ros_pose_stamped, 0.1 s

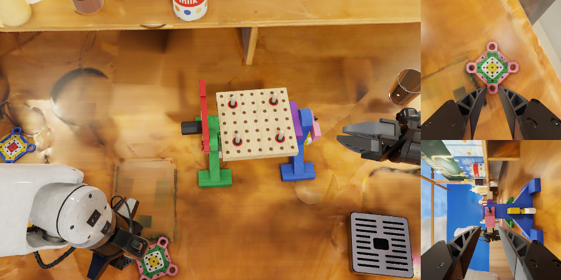R 389 -233 127, 24 97 0, 0 0 -100, 35. L 213 186 17, -10 -20 -97, -90 43 0, 32. Camera 94 39 784, 42 -1 -91, -4 -100 0
right_pose: {position: {x: 0.3887, y: -0.2329, z: 0.1275}, orientation: {x: -0.702, y: 0.086, z: -0.083, w: 0.702}}
right_gripper: {position: 0.0350}
left_pose: {position: {x: 0.2125, y: 0.1862, z: 0.0167}, orientation: {x: 0.530, y: -0.840, z: 0.060, w: 0.098}}
left_gripper: {position: 0.0324}

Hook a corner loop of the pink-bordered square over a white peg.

right_pose: {position: {x: 0.3885, y: -0.2329, z: 0.1273}, orientation: {x: -0.702, y: 0.086, z: -0.083, w: 0.702}}
right_gripper: {position: 0.0358}
left_pose: {position: {x: 0.2129, y: 0.1866, z: 0.0164}, orientation: {x: 0.530, y: -0.840, z: 0.060, w: 0.098}}
left_gripper: {position: 0.0000}
